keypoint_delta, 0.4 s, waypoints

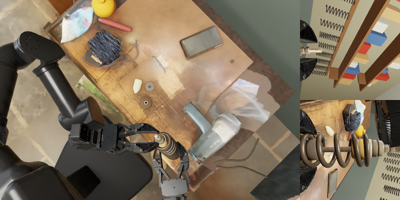R 59 923 -65, -14 28 95, 96 -20 20, 59. L 9 788 -31, 92 -38 5, -5 -24 -97, 27. Camera 1061, 0 100 10, 100 0 0

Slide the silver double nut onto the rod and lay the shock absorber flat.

R500500500540492508460509492 L492496502500498495500501504
